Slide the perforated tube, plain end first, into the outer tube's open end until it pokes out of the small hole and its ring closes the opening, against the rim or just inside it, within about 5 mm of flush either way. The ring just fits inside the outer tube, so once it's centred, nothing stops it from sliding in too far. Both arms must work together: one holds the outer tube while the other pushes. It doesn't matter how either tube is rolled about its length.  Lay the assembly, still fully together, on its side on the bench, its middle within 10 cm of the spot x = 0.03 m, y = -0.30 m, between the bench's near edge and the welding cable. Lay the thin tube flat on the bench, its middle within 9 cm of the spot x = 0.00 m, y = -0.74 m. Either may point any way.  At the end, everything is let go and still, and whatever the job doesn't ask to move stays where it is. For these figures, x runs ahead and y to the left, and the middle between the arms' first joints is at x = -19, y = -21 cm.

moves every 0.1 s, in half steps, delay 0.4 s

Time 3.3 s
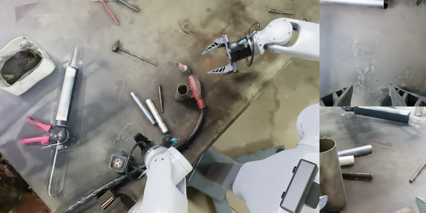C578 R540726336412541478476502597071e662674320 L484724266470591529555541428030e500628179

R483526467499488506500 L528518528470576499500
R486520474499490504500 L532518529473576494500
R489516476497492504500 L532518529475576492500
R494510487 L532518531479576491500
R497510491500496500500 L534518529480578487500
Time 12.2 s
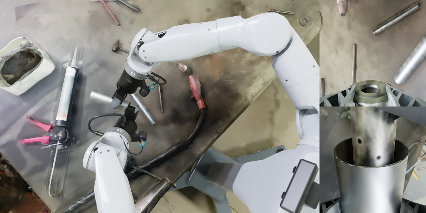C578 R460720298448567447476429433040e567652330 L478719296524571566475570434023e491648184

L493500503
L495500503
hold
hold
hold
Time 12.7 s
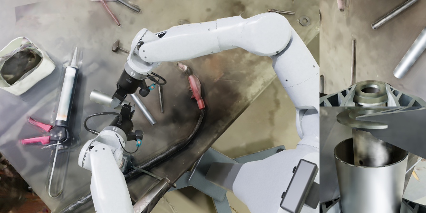C578 R460720298448567447476429433040e567652330 L475719297524571566475570433023e491649186

L498498502
L496498501
hold
hold
hold
hold
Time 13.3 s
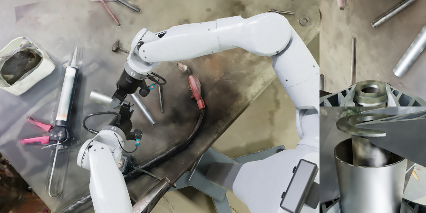C578 R460720298448567447476429433040e567652330 L474719297524571566475570433023e490649186

L498500502500498500540
L498500500500500500540
L500500500500500500532
L502502500500500500512
hold
hold
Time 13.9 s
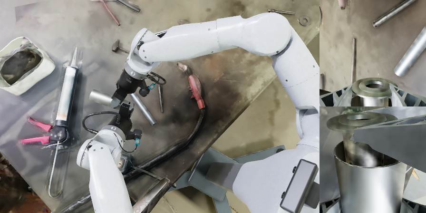C578 R460720299448567448476429433040e567652330 L474719297524571566476571433039e490649186

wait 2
L511500496
L524500491
L528498488
L526498488
L513500492
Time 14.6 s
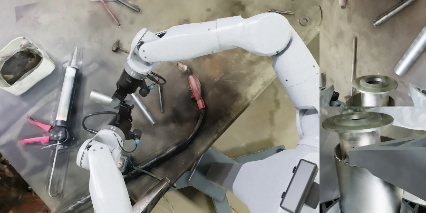C578 R460720299448567448476430433040e567652330 L474719297524571567476571434061e491649186

L503500494
L496500497
L496498497
L496498497
hold
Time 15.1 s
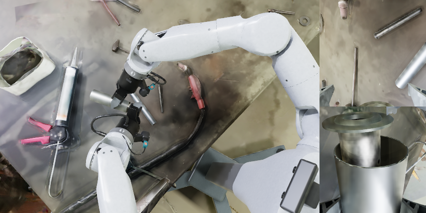C578 R460720299448567448476430433040e567652330 L480719296524571567476571434061e491648183

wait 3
L500500500503494507460
L498502500504488513460
L504502499506484515460
L504500501508480517472
L506502499510472526486
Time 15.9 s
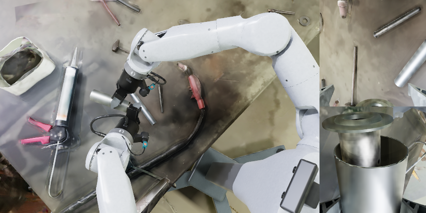C578 R460720299448567448476430433040e567652330 L479719295522571567476571434054e491648182

L506502499513466532500
L514504498513468532500
L512506500511468532500
L514508502510472526500
L518512503507480521500
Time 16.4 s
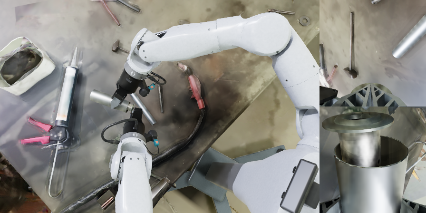C578 R460720299448567448476430433040e567652330 L477719295492567574476571433000e492647177

L512512502504484517500
L512512502502488512500
L510508503501494506500
L510508501
L504502501
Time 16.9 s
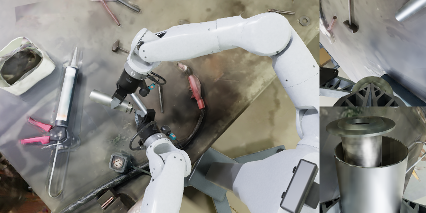C578 R460720299448567448476430433040e567652330 L477719295455552572476571434000e491648181

hold
hold
hold
hold
L491500505
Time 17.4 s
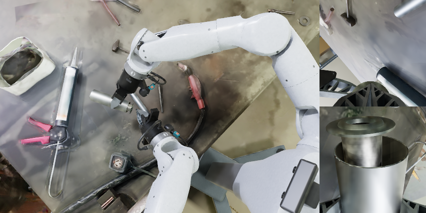C578 R460720299448567448476430433040e567652330 L478720295450550571476571433000e491649186

L481498507
L474496508
L475496506
L481496507
L485492508
L491490509
L495488507
L495490503
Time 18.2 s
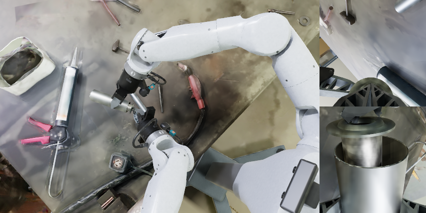C578 R460720299448567448476430433040e567652330 L475720297450550571475570433000e491649186

L494490499
L492490497
L492490497
L492492497
L494494497
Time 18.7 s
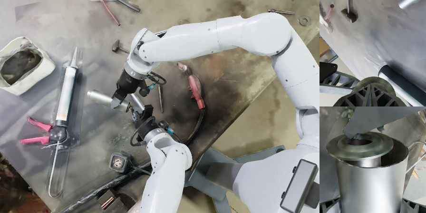C578 R460720299448567448476430433040e567652330 L473719298450550571476570433000e491648186

L494494497
L496496497
L498496500
hold
hold
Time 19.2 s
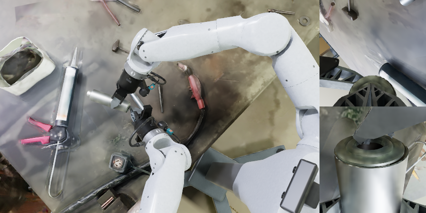C578 R460720299448567448476430433040e567652330 L472718297450550571476570433000e491648185

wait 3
L511500496
L522502491
R508502499500496500490 L529480468
R517504496502492500490 L528460446
R539510496502486498490 L504444420
R559514495504478499490 L485446401
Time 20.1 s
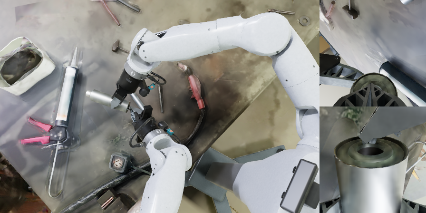C578 R460720299448567448476430433040e567652330 L473717297450550571476571433000e491647183

R582518494506468499490 L458456391
R600522491506462499490 L446466387
R615526491508458499490e545484521 L439470384
R623524488508454501490e546478517 L439470384
R625526490510452501490 L446472401504496501500
